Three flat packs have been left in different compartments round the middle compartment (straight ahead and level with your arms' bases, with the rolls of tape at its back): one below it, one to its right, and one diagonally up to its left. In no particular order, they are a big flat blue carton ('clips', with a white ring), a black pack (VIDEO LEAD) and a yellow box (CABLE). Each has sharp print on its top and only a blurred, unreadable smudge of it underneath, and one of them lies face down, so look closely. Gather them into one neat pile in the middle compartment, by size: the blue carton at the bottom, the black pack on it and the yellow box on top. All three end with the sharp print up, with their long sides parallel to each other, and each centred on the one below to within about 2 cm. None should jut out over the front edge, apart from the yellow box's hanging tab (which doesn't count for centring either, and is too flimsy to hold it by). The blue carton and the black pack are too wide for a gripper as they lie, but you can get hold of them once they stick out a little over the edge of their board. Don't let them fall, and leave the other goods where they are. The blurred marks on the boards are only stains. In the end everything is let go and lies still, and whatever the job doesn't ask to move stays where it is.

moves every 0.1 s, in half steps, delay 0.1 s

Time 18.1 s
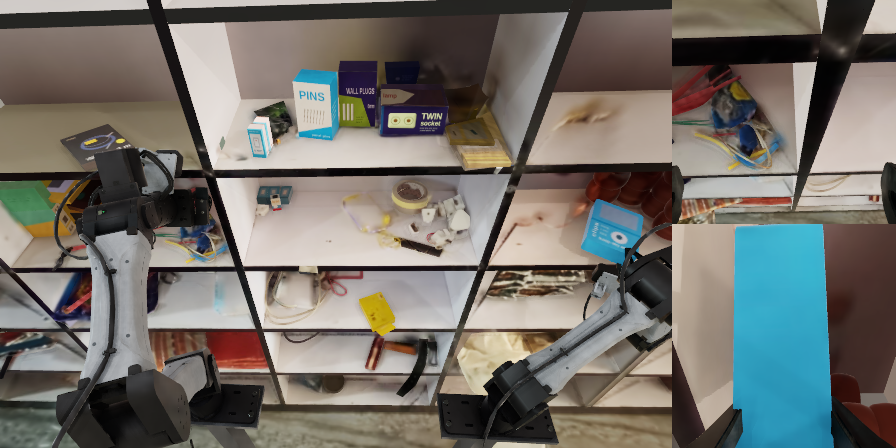C546 R665684399507501600504400501038 L425630394505560580600496496098

R389466449466506513490
R371480443459508517490
R362488439453508519490
R349494437452508521490
R343502432448508524490
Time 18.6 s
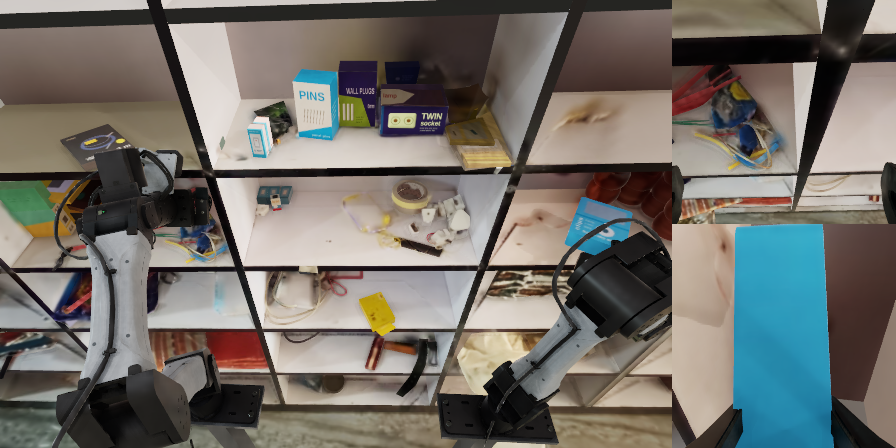C546 R641665389512517598503401517038 L425630394505560580600496496098

R342516426446508529490
R338524421442508532490
R337536415440506532490
R333544408436504533490
R332548406432500533490
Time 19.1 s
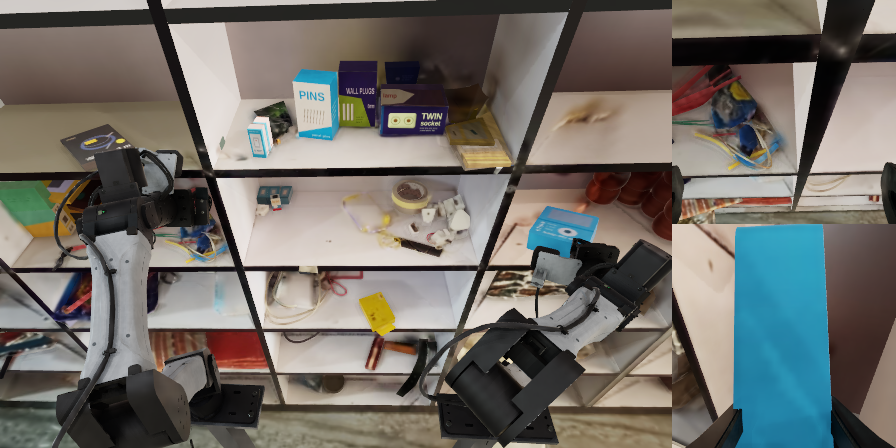C546 R610653377515537592503407537038 L425630394505560580600496496098

R334540405431496529490
R333534431441488526490
R334534453449484526490
R344536498463484524490
R350524536481484522490
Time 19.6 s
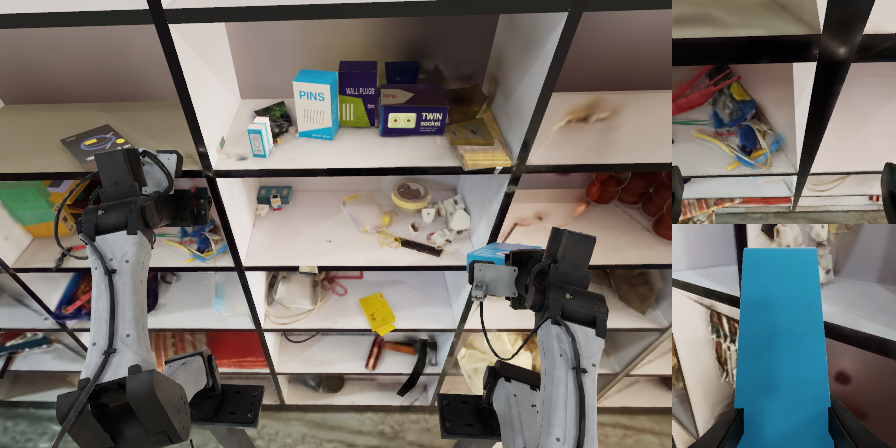C546 R573653367496561579498421561037 L425630394505560580600496496098

R376510570497500513490
R388496600511510510490
R384486618523512508490
R376482624530508511490
R364476627536504511490
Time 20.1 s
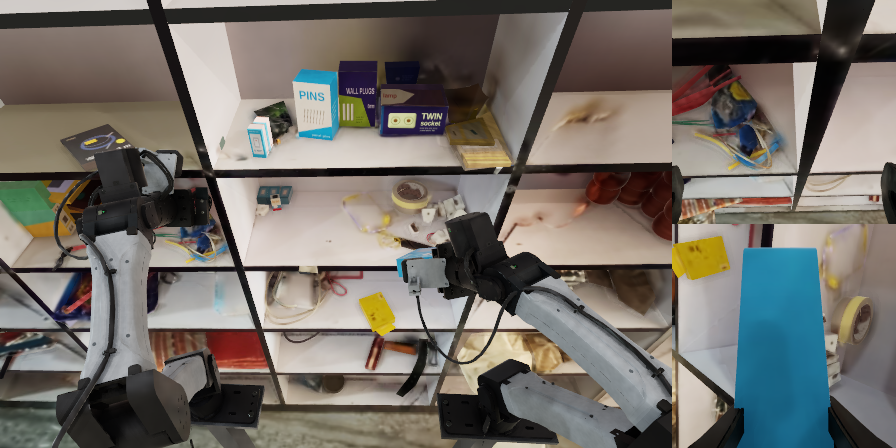C546 R543661377479568570490427567037 L425630394505560580600496496098

R358470627539502513490
R350462629543500513490
R346464628541498516490
R352470620541498514490
R358474612539498513490
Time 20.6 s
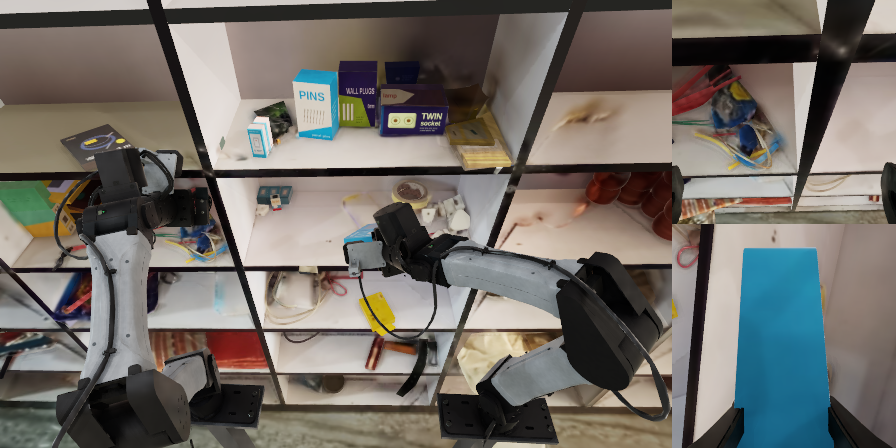C546 R515664396472557577487418556037 L425630394505560580600496496098

R371480600536496511490
R384486593534496510490
R415510587527500507490
R439534582520502505490
R462544568516504504490
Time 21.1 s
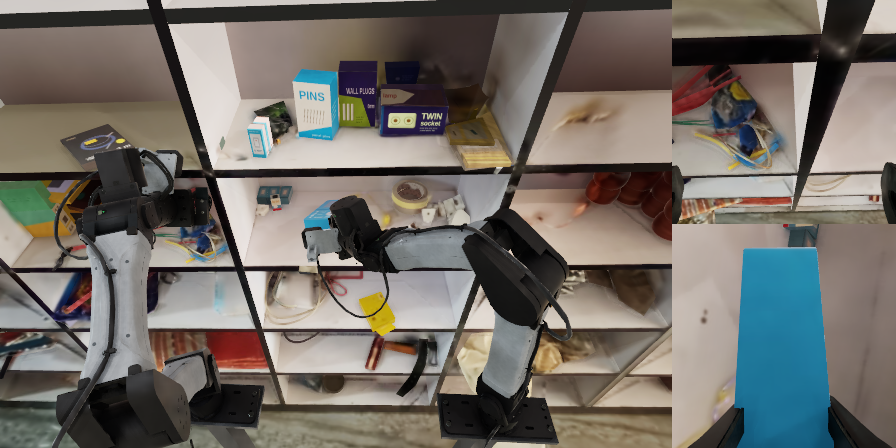C546 R493668411466545583488411543037 L425630394505560580600496496098

R475544554511504503490
R486528539511504503490
R492518531509504504490
R495524522507504502514
R498532515505504503510
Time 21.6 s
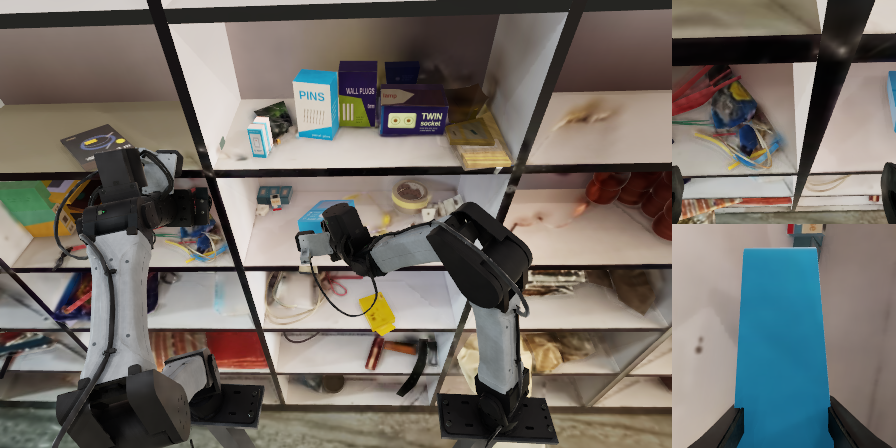C546 R489675417465541584489409540037 L425630394505560580600496496098

R501550510504504501518
R506580500499504496508
R513606493496504493512
R514612490494504491508
R513594493496504493505
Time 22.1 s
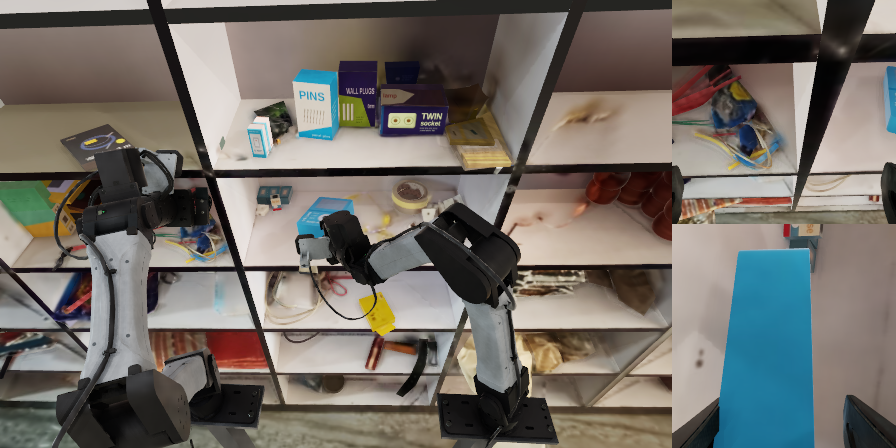C546 R488680417464537586492407536060 L425630394505560580600496496098

R511574495497504495500
R510554497499504496500
R510546497497504495500
R510544497496504493500
R512548497494504491500
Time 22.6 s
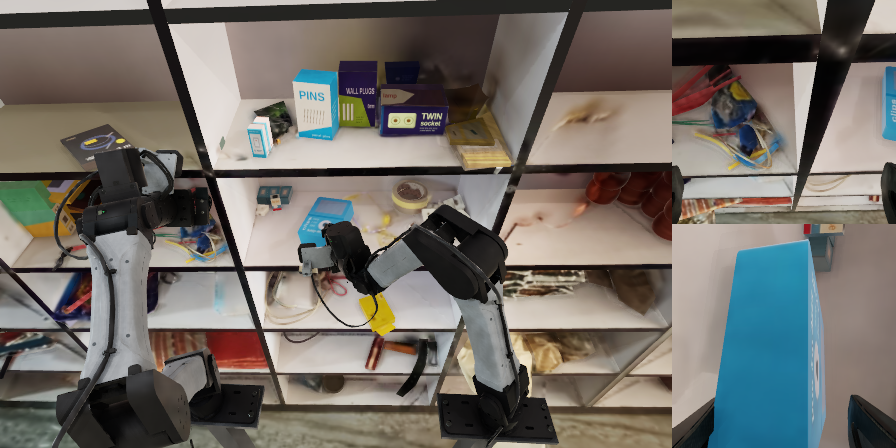C546 R489685417464536586493407536062 L425630394505560580600496496098

R512548497494504491500
R512550497494504491500
R511544495494504491500
R507530496495502495500
R503512497
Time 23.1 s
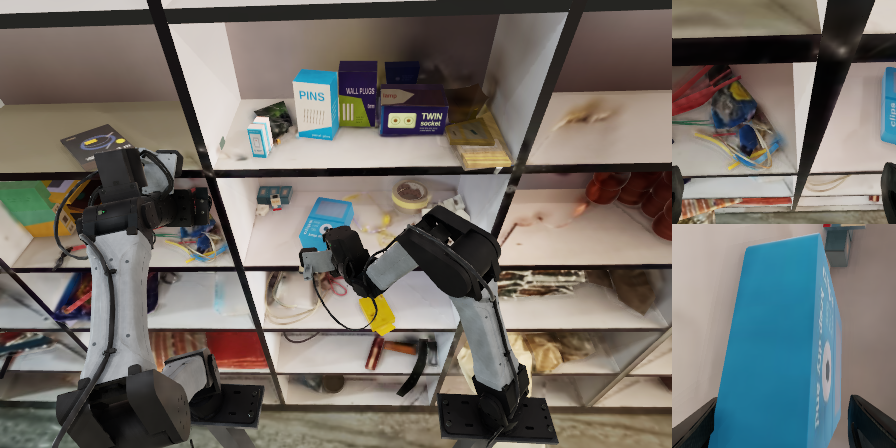C546 R490690417466538586490408537062 L425630394505560580600496496098

hold
hold
R508502477
R517500454
R522496434
